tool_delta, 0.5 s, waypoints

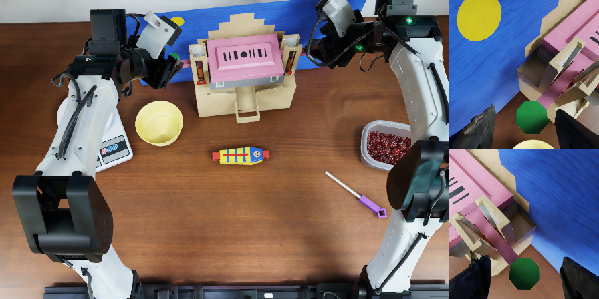R 193 684 503, -57 68 45, 60 -3 80, 52. L -128 692 466, 45 69 57, 78 0 -62, 54. Camera 895, -1 94 35, 100 1 0

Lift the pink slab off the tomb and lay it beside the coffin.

R489500510499497504499 L498503508501497500501
